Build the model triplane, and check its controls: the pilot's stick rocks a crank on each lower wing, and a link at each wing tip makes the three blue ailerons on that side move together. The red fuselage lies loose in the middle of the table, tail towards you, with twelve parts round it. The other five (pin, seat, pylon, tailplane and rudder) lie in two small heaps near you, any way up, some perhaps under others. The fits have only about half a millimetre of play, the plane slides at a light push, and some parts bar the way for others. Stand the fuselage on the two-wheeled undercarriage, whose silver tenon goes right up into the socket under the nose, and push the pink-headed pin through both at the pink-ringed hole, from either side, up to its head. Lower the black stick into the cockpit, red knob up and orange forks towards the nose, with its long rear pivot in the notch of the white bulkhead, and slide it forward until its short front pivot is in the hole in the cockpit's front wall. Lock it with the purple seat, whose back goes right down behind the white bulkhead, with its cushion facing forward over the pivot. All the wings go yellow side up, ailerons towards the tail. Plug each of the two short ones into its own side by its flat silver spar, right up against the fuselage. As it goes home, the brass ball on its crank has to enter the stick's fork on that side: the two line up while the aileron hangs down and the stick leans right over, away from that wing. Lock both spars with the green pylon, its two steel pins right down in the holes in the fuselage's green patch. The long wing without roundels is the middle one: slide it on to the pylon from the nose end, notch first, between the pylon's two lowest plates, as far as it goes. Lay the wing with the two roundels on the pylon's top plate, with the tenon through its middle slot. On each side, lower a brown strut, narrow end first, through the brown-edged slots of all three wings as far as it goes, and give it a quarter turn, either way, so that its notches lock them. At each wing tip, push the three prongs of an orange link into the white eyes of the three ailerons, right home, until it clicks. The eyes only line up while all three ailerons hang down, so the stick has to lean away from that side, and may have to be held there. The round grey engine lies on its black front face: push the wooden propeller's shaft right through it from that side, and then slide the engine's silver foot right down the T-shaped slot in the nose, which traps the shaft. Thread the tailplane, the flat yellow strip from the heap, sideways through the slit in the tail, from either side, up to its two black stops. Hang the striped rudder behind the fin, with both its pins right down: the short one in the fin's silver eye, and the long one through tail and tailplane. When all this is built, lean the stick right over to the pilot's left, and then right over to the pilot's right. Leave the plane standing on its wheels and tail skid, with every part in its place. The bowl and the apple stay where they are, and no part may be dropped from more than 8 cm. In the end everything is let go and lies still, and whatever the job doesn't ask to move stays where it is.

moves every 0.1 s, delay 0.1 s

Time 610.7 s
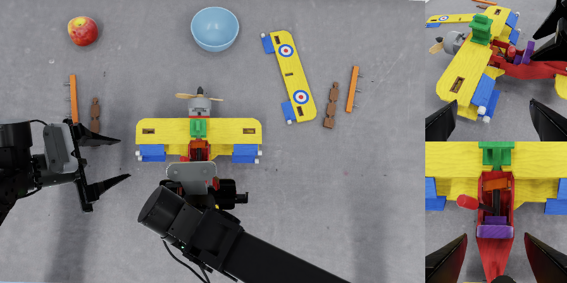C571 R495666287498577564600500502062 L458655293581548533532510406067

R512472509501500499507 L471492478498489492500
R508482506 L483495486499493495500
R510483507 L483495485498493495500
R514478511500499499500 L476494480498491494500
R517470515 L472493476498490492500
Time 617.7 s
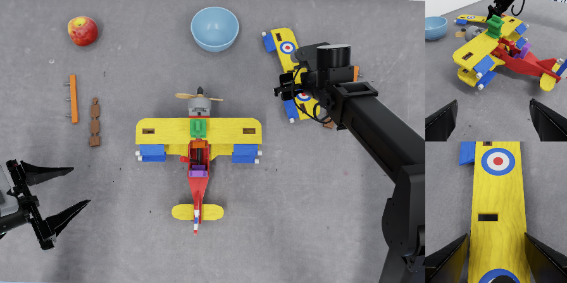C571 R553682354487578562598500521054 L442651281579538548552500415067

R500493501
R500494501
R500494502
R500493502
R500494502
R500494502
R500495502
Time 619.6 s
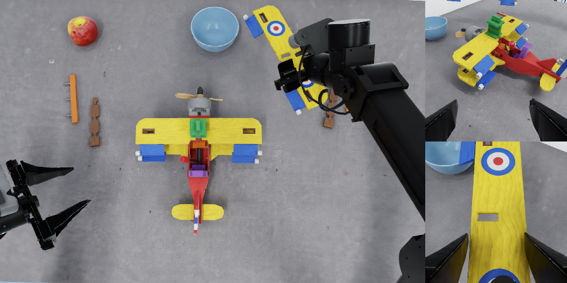C571 R543654347472574560589496546054 L442651281579538548552500415067

R466466469501475497490
R463469467501474496490
R460474464501471496490
R459478462502470496490
R458486460502468497490
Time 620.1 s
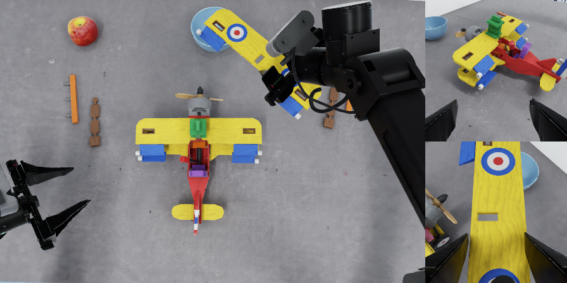C571 R525638333452574548562489578054 L442651281579538548552500415067

R456492460502467497490
R456505460502467496490
R457516461502468496490
R464530467501472497490
R470537472500476497490
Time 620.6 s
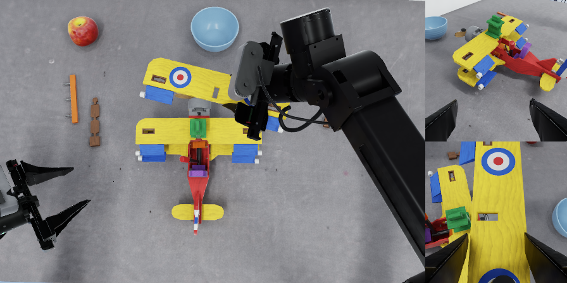C571 R505638316438574525517482597054 L442651281579538548552500415067

R481532483500485498490
R488525491500491500490
R494517496500495501490
R495514497499497501490
R496511496498497500490
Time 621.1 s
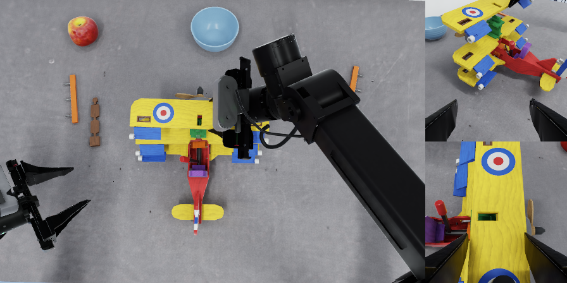C571 R500648313436575518503479598054 L442651281579538548552500415067

R496509496498498500490
R497507495497498500490
R497505495497498501490
R498505495497499501490
R498504495497499500490
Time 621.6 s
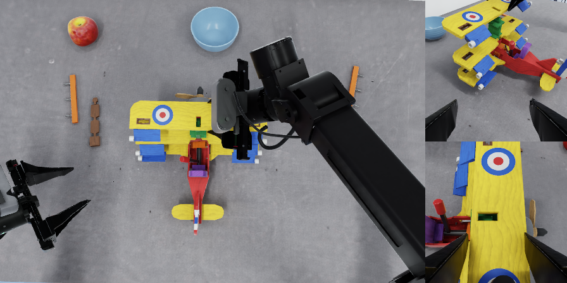C571 R500650313436575517502479598054 L442651281579538548552500415067

R498504496
R498503496
R499502497
hold
hold
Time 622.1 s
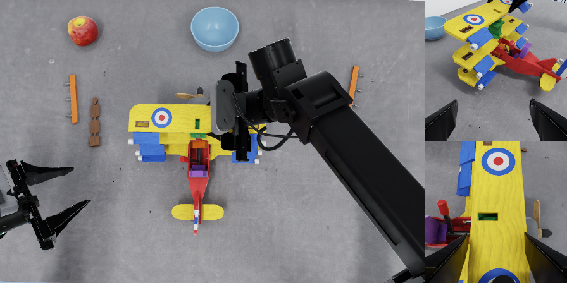C571 R499651312436575515501481598054 L442651281579538548552500415067

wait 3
R500502501
R500503501
R500503501
R500502501
R500502502
R500502502
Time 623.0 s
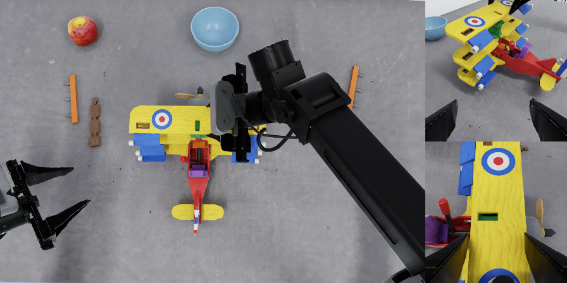C571 R499652312436575514501482598054 L442651281579538548552500415067

R500502502
R500502502
R500503502
R501503502
R501503502
